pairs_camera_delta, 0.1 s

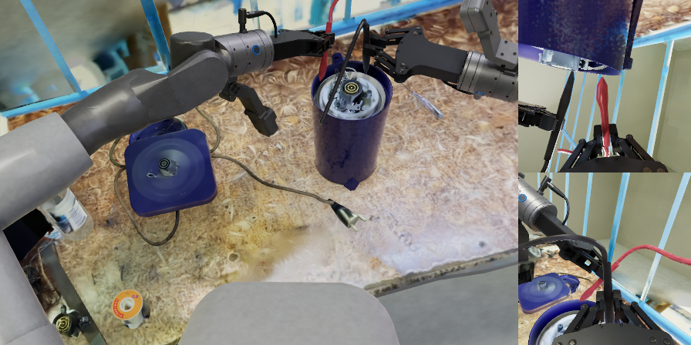R 171 -196 773, -91 -31 28, 39 -87 29, 11. L 106 -214 802, 75 -29 60, -66 -37 65, 10. Camera 845, -9 -55 -83

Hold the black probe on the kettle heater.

R: position x=+2 y=-11 z=-19 rotation rx=+1.6 ry=+0.4 rz=-0.5 grip=-11 | L: position x=-9 y=-15 z=-12 rotation rx=-0.2 ry=-1.3 rz=-0.3 grip=-10
